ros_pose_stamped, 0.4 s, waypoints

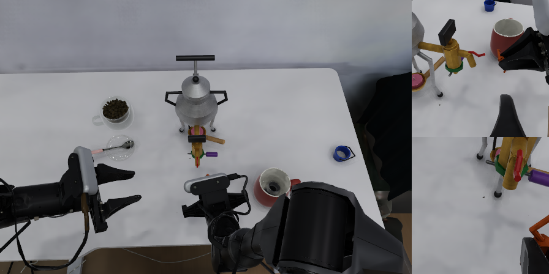R 265 -25 141, 80 12 -59, 20 -98 6, 10. L 222 133 260, 28 -86 -42, -95 -31 0, 43. Camera -1 0 850, 49 -2 -87, -4 -100 1
right_pose: {position: {x: 0.2649, y: -0.0251, z: 0.1406}, orientation: {x: -0.886, y: -0.104, z: -0.451, w: 0.016}}
right_gripper: {position: 0.0101}
left_pose: {position: {x: 0.2218, y: 0.1333, z: 0.2602}, orientation: {x: 0.682, y: -0.495, z: 0.434, w: 0.319}}
left_gripper: {position: 0.0430}

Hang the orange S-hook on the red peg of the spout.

right_pose: {position: {x: 0.2627, y: 0.0029, z: 0.1634}, orientation: {x: -0.858, y: -0.031, z: -0.513, w: 0.019}}
right_gripper: {position: 0.0000}
left_pose: {position: {x: 0.2220, y: 0.1333, z: 0.2602}, orientation: {x: 0.683, y: -0.495, z: 0.434, w: 0.318}}
left_gripper: {position: 0.0433}
